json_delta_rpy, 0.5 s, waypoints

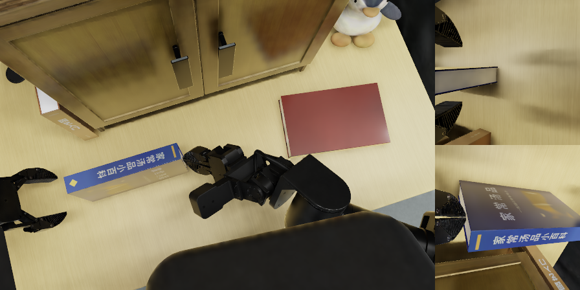R 288 36 123, 45 53 -71, 84 1 54, 0. L 290 338 137, 1 -49 -87, 100 2 0, 75. Camera 147 16 969, 17 -5 -98, -30 -95 0

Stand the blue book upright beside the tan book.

{"right": {"position": {"x": -0.2, "y": 0.0, "z": 0.1}, "rotation": {"roll": -0.2, "pitch": -0.2, "yaw": -0.3}}, "left": {"position": {"x": 6.8, "y": -72.6, "z": 0.3}, "rotation": {"roll": -0.4, "pitch": -0.3, "yaw": 0.0}}}
